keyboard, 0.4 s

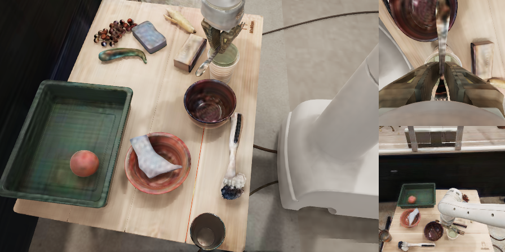R 74 587 531, 0 100 0, -82 0 58, 8. Camera 760, 0 89 46, 100 0 0

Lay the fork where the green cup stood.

> d24 r5 w95 q33 x8
